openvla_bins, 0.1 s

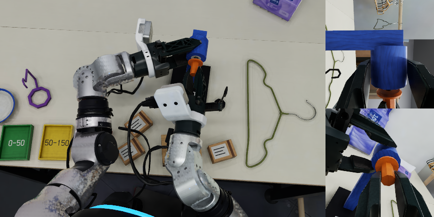R 63 -70 576, 16 -92 36, 85 -6 -52, 15. L 65 -120 593, 95 -28 12, 1 -36 -93, 40. Camera 712, 0 -35 -94

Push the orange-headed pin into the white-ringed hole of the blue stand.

128 127 129 128 128 128 39 128 128 128 128 128 128 0
